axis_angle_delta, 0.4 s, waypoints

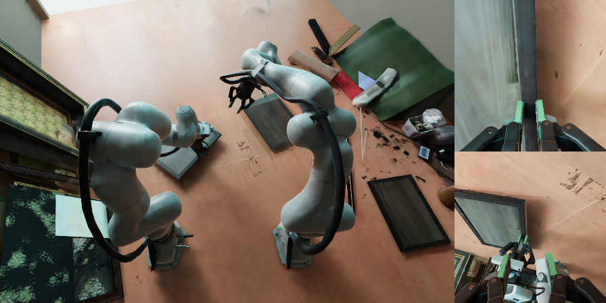R 576 -28 232, -36 42 -83, -59 -80 -14, 50. L 407 159 56, -8 -12 -99, -61 -78 15, 19. Camera -187 40 1168, 48 -2 -88, -1 -100 2

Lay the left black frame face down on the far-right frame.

right position: -0.1 2.7 -1.7; rotation: 0.51 0.78 -0.36 13.9; gripper: 5.0
left position: -0.1 1.9 7.3; rotation: -0.73 0.64 -0.22 10.7; gripper: 0.0
